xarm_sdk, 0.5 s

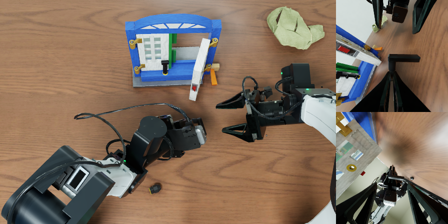R 310 -100 102, 6 89 -46, -72 -28 -64, 61. L 310 -10 66, 61 -62 -49, -78 -33 -53, 5. Camera 34 36 901, 34 0 -94, 0 -100 0
right.set_servo_cartesian([310.5, -100.0, 102.3, -125.7, 38.3, -27.7])
right.set_gripper_position(566)
left.set_servo_cartesian([309.8, -10.0, 65.9, -132.8, -43.4, -103.4])
left.set_gripper_position(46)

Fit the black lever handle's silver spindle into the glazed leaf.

right.set_gripper_position(575)
left.set_servo_cartesian([328.2, -15.7, 69.1, -124.4, -39.7, -111.8])
left.set_gripper_position(0)
